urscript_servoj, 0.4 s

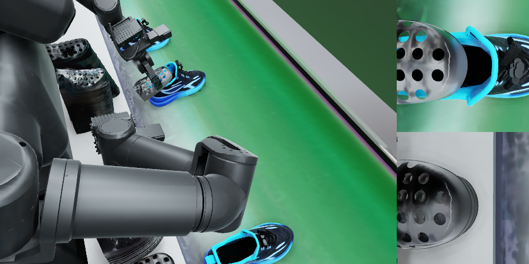R joints 110 -165 -57 -134 -154 -37 -70, 87 16 35, -16 0 -99, 0 -100 0, 108. L joints 108 92 76 -128 127 22 54, 299 338 68, 22 5 -97, 19 -98 0, 108. Camera 153 -413 793, 23 54 -81, 92 -40 0
servoj([1.9123, -2.8828, -0.9917, -2.3345, -2.6896, -0.6543, -1.2282]) # right
rq_move(0) # right
servoj([1.8792, 1.6060, 1.3205, -2.2412, 2.2111, 0.3765, 0.9423]) # left
rq_move(0) # left

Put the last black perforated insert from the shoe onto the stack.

servoj([1.8469, -2.8486, -1.0853, -2.4468, -2.7386, -0.6825, -1.3102]) # right
servoj([1.8886, 1.6306, 1.3103, -2.2120, 2.2023, 0.3683, 0.9301]) # left
rq_move(105) # left
